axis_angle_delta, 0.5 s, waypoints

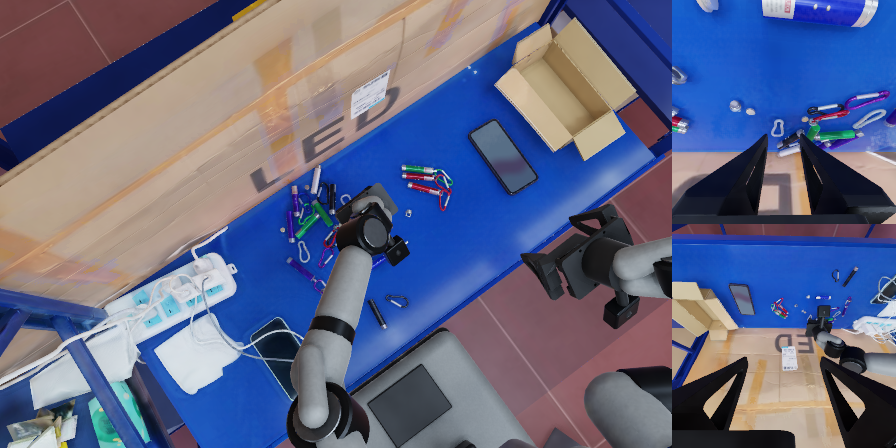R 269 -246 326, 54 1 -84, -2 100 0, 89. L 518 -92 42, 33 4 -94, -6 100 2, 38. Camera 316 97 1102, 19 -13 -97, -58 -82 0

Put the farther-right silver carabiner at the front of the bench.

left position: 2.2 -0.8 -1.1; rotation: -0.13 -0.69 -0.72 4.3; gripper: 3.9
